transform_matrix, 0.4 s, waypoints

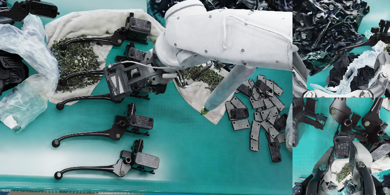R 440 -154 83, -1 0 -100, 98 19 -1, 26. L 556 240 226, 79 -14 -59, -17 -99 0, 120. Camera 152 186 858, 28 -39 -88, -13 -92 36
right matrix: -0.191 0.982 -0.005 0.440 0.982 0.191 -0.002 -0.154 0.000 -0.006 -1.000 0.083; gripper: 0.026
left matrix: 0.586 -0.169 0.793 0.556 -0.098 -0.986 -0.137 0.240 0.805 0.002 -0.594 0.226; gripper: 0.120

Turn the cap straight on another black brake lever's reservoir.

right matrix: 0.178 0.984 -0.005 0.440 0.984 -0.178 -0.002 -0.154 -0.003 -0.005 -1.000 0.081; gripper: 0.022
